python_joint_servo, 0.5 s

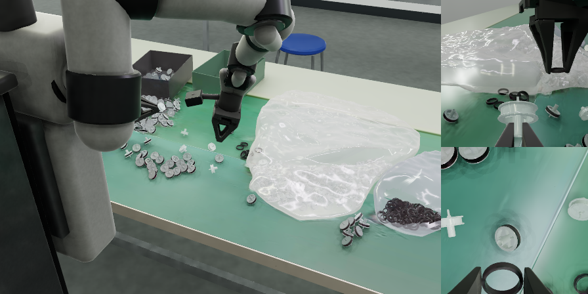R joints -75 30 -97 -75 18 4 -48, 440 -107 87, -7 21 -97, 94 35 1, 24. L joints -16 43 -43 -72 51 -41 -63, 452 95 114, 24 -97 7, -97 -24 -1, 4. Camera -441 -506 692, 76 34 -55, 41 -91 0
right.servo_j([-1.312, 0.519, -1.690, -1.310, 0.323, 0.078, -0.844])
right.gripper.move(0.024)
left.servo_j([-0.285, 0.751, -0.756, -1.264, 0.897, -0.714, -1.094])
left.gripper.move(0.004)

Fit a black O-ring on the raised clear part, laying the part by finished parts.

right.servo_j([-1.273, 0.580, -1.508, -1.395, 0.501, 0.013, -0.928])
right.gripper.move(0.014)
left.gripper.move(0.000)
